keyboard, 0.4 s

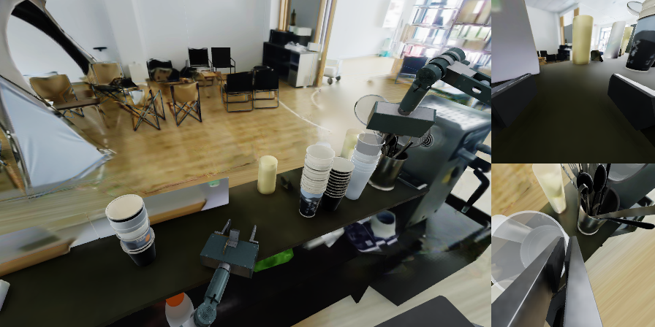R 472 383 688, 19 86 48, 93 1 -37, 5. L -9 621 513, 28 8 96, 96 0 -28, 80. Base. Head -20 35. Camera 654, 0 58 82, 100 -1 0

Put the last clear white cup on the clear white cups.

R> f22 s1 x3 L> x1
